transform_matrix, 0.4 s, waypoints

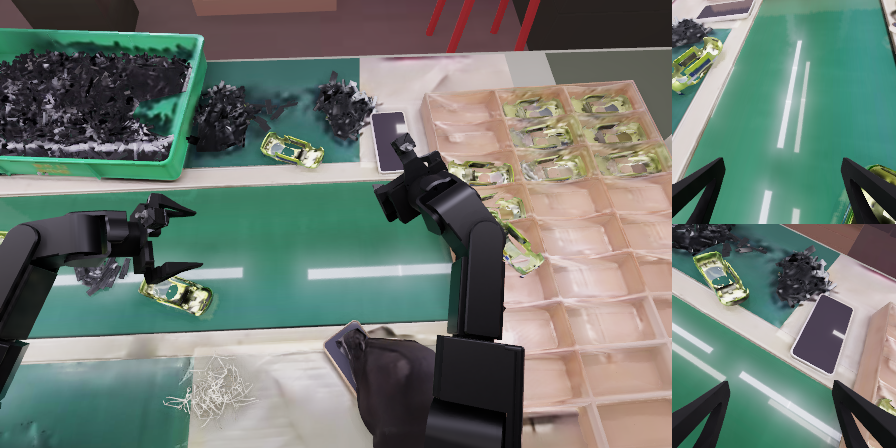R 608 -328 112, 72 32 -62, 50 -86 13, 80. L 520 35 78, 22 -77 -60, -98 -17 -14, 92. Camera 223 -202 748, 42 -2 -91, -5 -100 0
right matrix: 0.488 0.496 0.718 0.608 0.404 -0.858 0.319 -0.328 0.774 0.135 -0.619 0.112; gripper: 0.080
left matrix: -0.010 -0.975 0.220 0.520 -0.616 -0.167 -0.770 0.035 0.788 -0.144 -0.599 0.078; gripper: 0.092

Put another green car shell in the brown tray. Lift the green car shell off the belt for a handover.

right matrix: 0.523 0.500 0.690 0.641 0.388 -0.861 0.330 -0.260 0.759 0.095 -0.644 0.092; gripper: 0.087
left matrix: -0.082 -0.994 0.074 0.515 -0.657 -0.002 -0.754 0.053 0.750 -0.111 -0.652 0.076; gripper: 0.091
